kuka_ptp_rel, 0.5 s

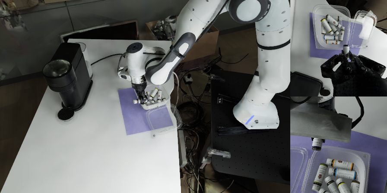R joints -15 26 18 -122 -12 142 -22, 554 30 115, -7 0 -100, -53 85 4, 23. Camera 410 746 1014, 11 -63 -77, -99 -17 0

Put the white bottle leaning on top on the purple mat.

PTP_REL {A1 8.90, A2 9.59, A3 -1.17, A4 13.81, A5 -1.86, A6 -12.92, A7 7.12}
GRIP(0.0)
